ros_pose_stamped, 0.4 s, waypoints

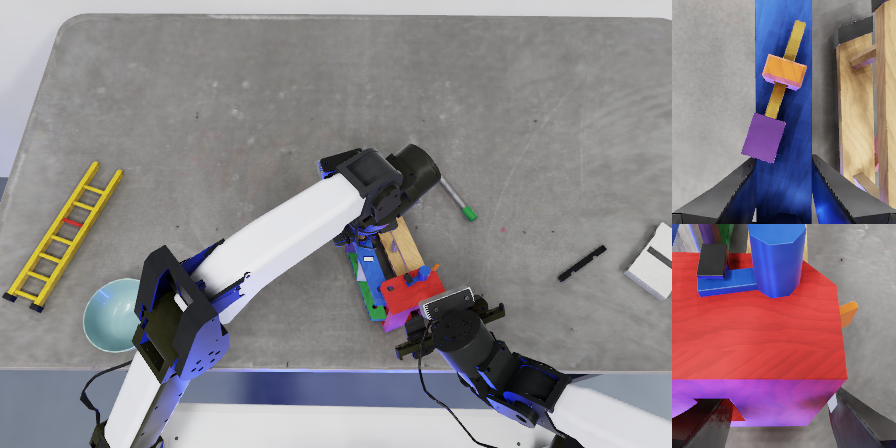R 224 -124 67, 67 27 -70, 37 -93 -1, 47. L 341 -10 110, 28 10 -96, 33 -94 0, 26. Camera 13 15 839, 41 1 -91, 2 -100 0
right_pose: {position: {x: 0.2244, y: -0.1240, z: 0.0669}, orientation: {x: -0.905, y: -0.171, z: -0.383, w: 0.075}}
right_gripper: {position: 0.0468}
left_pose: {position: {x: 0.3414, y: -0.0097, z: 0.1099}, orientation: {x: -0.974, y: -0.167, z: -0.148, w: 0.024}}
left_gripper: {position: 0.0258}

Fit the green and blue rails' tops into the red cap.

right_pose: {position: {x: 0.2234, y: -0.1239, z: 0.0642}, orientation: {x: -0.905, y: -0.179, z: -0.379, w: 0.074}}
right_gripper: {position: 0.0000}
left_pose: {position: {x: 0.3415, y: -0.0095, z: 0.1099}, orientation: {x: -0.975, y: -0.167, z: -0.144, w: 0.023}}
left_gripper: {position: 0.0003}
